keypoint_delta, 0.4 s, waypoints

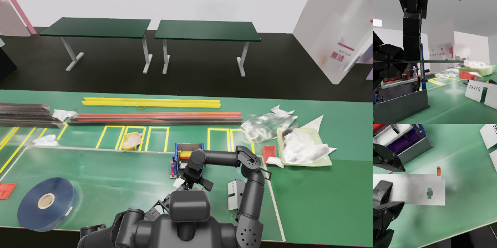R 18 1116 401, -8 100 5, -45 1 -89, 65. L -5 1117 419, 67 2 74, -8 100 4, 5. Camera 1324, 1 77 64, 100 -1 0

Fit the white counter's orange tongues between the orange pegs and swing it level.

R500500500510500521490500481 L500500501500495500500505500
